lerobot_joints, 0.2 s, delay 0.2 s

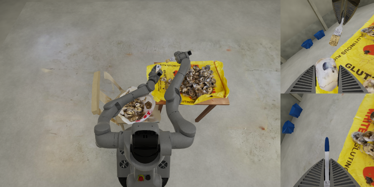R joints 12 15 44 -63 31 -47 -54, 834 -324 150, 67 -10 -74, -70 -40 -59, 12. L joints 4 12 64 -90 -34 48 32, 723 -137 112, 87 -30 -39, -47 -73 -49, 58. Camera -153 11 1285, 46 1 -89, 1 -100 -1
{"right_j1.pos": 11.8, "right_j2.pos": 15.3, "right_j3.pos": 44.4, "right_j4.pos": -62.8, "right_j5.pos": 30.7, "right_j6.pos": -47.2, "right_j7.pos": -53.6, "right_grip.pos": 10, "left_j1.pos": 3.6, "left_j2.pos": 12.1, "left_j3.pos": 63.9, "left_j4.pos": -90.2, "left_j5.pos": -34.2, "left_j6.pos": 48.3, "left_j7.pos": 31.7, "left_grip.pos": 48}

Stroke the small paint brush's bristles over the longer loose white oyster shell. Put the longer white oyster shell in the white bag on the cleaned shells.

{"right_j1.pos": 11.3, "right_j2.pos": 19.8, "right_j3.pos": 50.1, "right_j4.pos": -61.5, "right_j5.pos": 31.3, "right_j6.pos": -30.7, "right_j7.pos": -55.8, "right_grip.pos": 5, "left_j1.pos": 24.2, "left_j2.pos": 30.2, "left_j3.pos": 51.6, "left_j4.pos": -118.1, "left_j5.pos": -38.4, "left_j6.pos": 47.3, "left_j7.pos": 35.9, "left_grip.pos": 39}
